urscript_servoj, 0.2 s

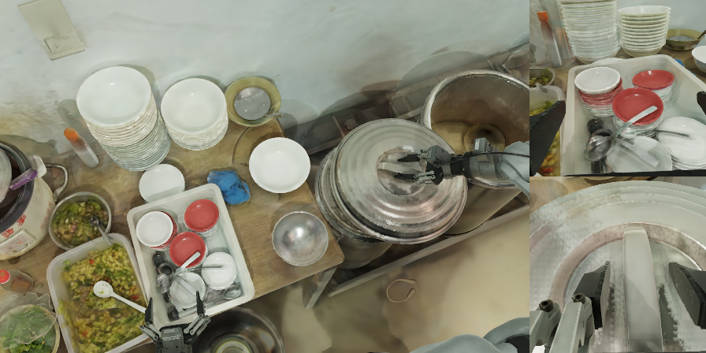R joints -105 4 62 96 61 -15 -45, 493 -343 102, 53 59 -61, 75 -66 0, 51. L joints 98 -63 -70 -135 -40 32 26, 421 318 175, 93 -28 -25, -29 -96 2, 100. Camera 162 212 1280, 36 -17 -92, -42 -91 0
servoj([-1.8306, 0.0620, 1.0793, 1.6810, 1.0687, -0.2577, -0.7863]) # right
rq_move(126) # right
servoj([1.7044, -1.1081, -1.2292, -2.3489, -0.6969, 0.5591, 0.4595]) # left
rq_move(0) # left

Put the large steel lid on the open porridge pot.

servoj([-1.8464, 0.0331, 1.0498, 1.6785, 1.0910, -0.2319, -0.7548]) # right
rq_move(229) # right
